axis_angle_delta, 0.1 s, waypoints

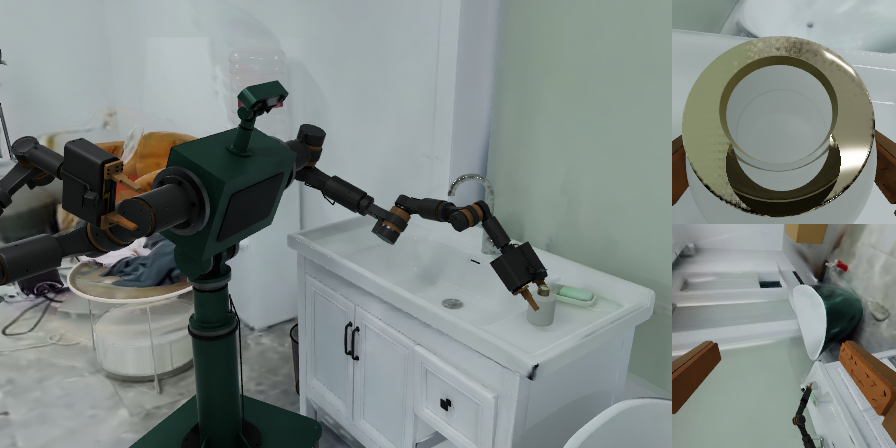R 261 -503 452, 96 0 -28, -27 2 -96, 72. L 868 247 74, 68 -20 -71, -27 -96 1, 65. Base. Camera 1107 -1296 819, -45 83 -34, 88 47 0

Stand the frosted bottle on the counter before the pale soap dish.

right position: 0.0 0.0 0.0; rotation: 0.76 0.65 -0.02 0.1
left position: 0.0 0.0 -0.3; rotation: 0.81 0.51 -0.29 0.1; gripper: 5.9
base: 0.0 0.0 0.1
